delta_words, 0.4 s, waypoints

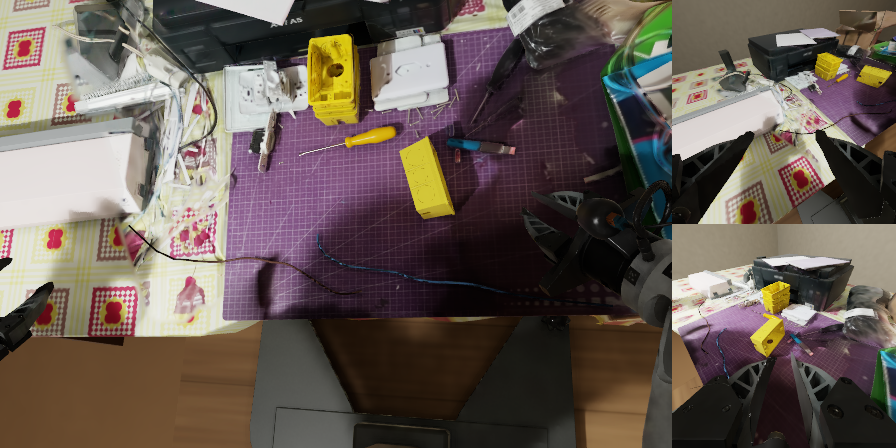R 64 725 216, -57 54 62, 75 3 67, 25. L -594 686 155, 37 57 74, 89 2 -46, 82. Camera 860, -23 94 27, 97 23 0

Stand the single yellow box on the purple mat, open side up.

R left 33 down 34 away 23 tipaway 2 ccw 28 tipleft 2 close 1
